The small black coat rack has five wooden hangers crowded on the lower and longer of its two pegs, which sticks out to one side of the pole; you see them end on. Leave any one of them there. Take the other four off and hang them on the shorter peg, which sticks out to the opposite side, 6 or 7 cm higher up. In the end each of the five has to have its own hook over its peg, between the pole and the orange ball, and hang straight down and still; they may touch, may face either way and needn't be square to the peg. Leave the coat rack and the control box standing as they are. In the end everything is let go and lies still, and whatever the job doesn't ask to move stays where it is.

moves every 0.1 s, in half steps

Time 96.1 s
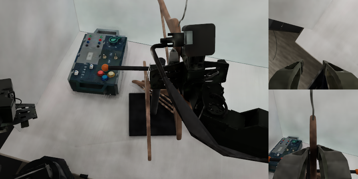C555 R522589342495529596400502494011 L398666327471595509410476462039

R395482499506486499490
R396484496506488499490
R396486494506490499490
R396486492506490501490
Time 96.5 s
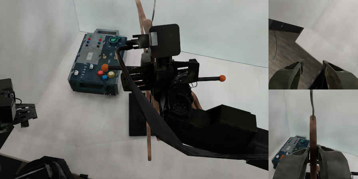C555 R507589342490529595401503489011 L398666327471595509410476462039

R396488490506490501490
R398490490506492501490
R398492490506494501490
R399494488506494501490
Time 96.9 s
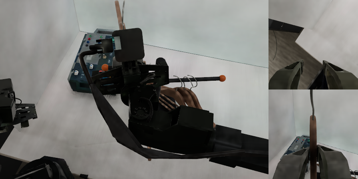C555 R492591341488530595401503487011 L398666327471595509410476462039

R399498488506492501490
R399504488506492501490
R402510489504492501490
R406518491504492501490
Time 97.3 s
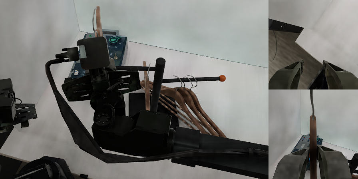C555 R478595340487530594401503485011 L398666327471595509410476462039

R410522490502492502490
R418534493500494502490
R424544494500494502490
R439552498498494502490
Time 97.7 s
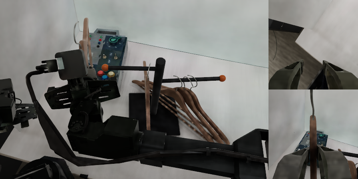C555 R468603340487533593401504485011 L398666327471595509410476462039

R452558501498494502490
R466562503496494503490
R481568507496494501490
R489574510496494499490
